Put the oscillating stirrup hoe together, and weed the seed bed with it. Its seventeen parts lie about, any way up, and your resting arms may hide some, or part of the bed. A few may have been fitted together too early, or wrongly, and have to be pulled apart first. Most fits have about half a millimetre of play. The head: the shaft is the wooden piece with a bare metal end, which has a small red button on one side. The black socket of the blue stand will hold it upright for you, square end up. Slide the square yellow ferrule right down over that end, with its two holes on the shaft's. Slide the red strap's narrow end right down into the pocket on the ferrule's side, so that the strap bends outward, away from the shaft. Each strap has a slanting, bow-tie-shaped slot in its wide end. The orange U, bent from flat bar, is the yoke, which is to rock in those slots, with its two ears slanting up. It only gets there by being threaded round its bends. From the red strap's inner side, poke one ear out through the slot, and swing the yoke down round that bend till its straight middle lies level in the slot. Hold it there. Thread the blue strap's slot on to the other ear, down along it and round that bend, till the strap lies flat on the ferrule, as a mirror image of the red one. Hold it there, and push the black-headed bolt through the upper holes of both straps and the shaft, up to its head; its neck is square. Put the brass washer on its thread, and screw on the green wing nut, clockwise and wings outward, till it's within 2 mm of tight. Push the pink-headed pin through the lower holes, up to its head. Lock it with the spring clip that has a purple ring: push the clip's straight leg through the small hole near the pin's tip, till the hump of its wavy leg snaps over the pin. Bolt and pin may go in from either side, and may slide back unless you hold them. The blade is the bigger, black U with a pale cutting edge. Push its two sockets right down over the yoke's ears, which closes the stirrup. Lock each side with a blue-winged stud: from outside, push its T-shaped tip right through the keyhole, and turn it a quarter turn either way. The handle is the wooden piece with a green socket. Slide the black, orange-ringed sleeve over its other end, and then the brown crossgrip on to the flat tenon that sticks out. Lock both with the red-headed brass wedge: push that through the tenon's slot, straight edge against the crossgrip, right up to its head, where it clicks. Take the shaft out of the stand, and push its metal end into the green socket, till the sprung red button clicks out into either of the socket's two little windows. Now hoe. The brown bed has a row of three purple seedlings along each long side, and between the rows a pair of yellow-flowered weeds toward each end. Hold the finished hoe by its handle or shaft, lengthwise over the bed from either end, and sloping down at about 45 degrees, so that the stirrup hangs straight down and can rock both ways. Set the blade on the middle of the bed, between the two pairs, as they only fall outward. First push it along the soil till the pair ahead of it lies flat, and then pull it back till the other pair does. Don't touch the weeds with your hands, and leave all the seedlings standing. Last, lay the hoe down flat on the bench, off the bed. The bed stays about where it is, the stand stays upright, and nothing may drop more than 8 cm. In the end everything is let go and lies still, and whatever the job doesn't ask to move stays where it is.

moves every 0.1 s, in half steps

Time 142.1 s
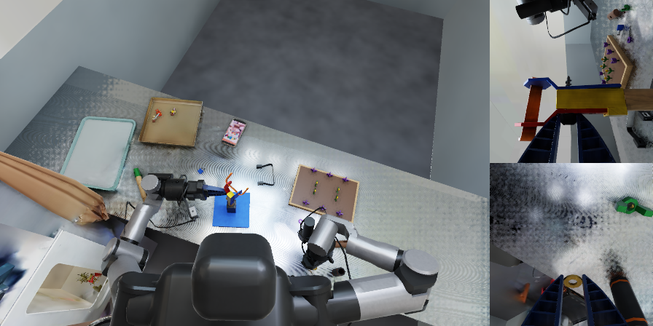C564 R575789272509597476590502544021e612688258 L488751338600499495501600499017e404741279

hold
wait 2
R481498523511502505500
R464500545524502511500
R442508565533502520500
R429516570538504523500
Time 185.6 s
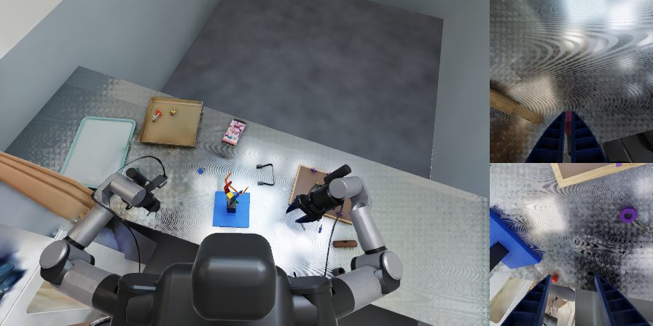C564 R553777319453588489578535447049e602717267 L409788337508599510581499442007e376712272

R536522501534442471500
R535522501530440470500e513466508
R537524503528440468500e514464510
R541528502523438464500
R538532501519438463500
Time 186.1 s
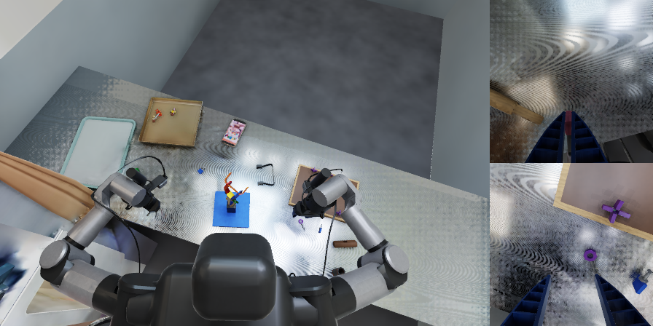C564 R564784321487599497599513506049e604711268 L409788337508599510581499442007e376712272

R528534500514450470500
R520534497507464479500
R508522499503482490500
R498506498500494498500e501492504
Re503490504
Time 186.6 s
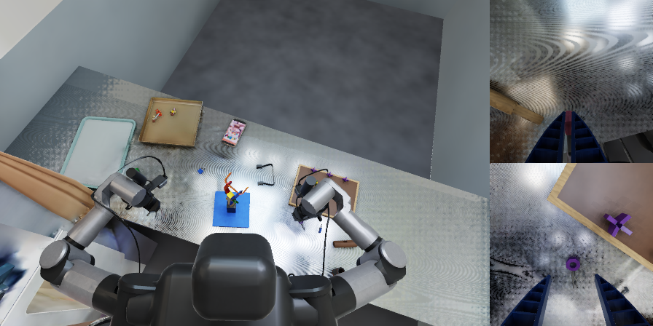C564 R567789321500600500596500528049e603711270 L409788337508599510581499442007e376712272

hold
hold
hold
R500514500502498500487
R500526500502494500487
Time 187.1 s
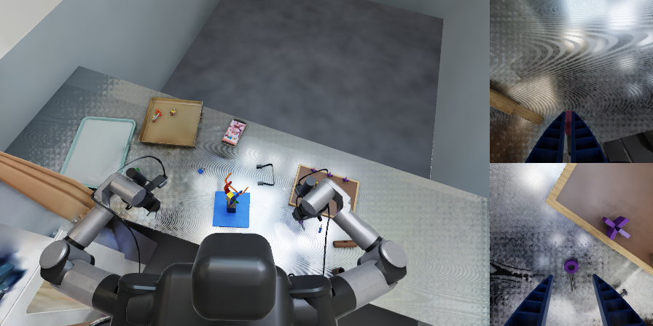C564 R568790321500600502596499529041e604711270 L409788337508599510581499442007e376712272

R501532494500494500493
R501530496500496500500
R501522496500496500500
R499518496
R500518498
